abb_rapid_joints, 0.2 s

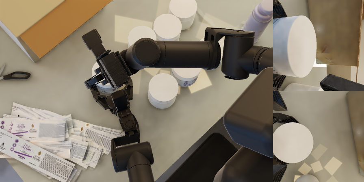R joints -48 -2 53 -74 -108 31 -90, 508 50 110, 34 -6 -94, -17 -98 0, 108. L joints -9 13 -37 -71 15 -11 10, 541 33 28, 92 -34 -20, -35 -94 0, 99. Camera 119 271 1214, 24 -22 -95, -68 -74 0
T_ROB_R: MoveAbsJ [-48.4,-1.9,52.6,-74.0,-107.8,30.5,-89.7], vmax, fine, tool0;
T_ROB_R: g_MoveTo 108.0;
T_ROB_L: MoveAbsJ [-8.5,12.5,-37.0,-70.7,15.4,-10.7,10.2], vmax, fine, tool0;
T_ROB_L: g_MoveTo 98.6;

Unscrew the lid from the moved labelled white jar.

T_ROB_R: MoveAbsJ [-48.5,-2.0,52.6,-73.9,-108.1,30.4,-89.9], vmax, fine, tool0;
T_ROB_L: MoveAbsJ [-8.6,12.6,-37.1,-70.7,15.4,-10.7,10.2], vmax, fine, tool0;
T_ROB_L: g_MoveTo 58.2;
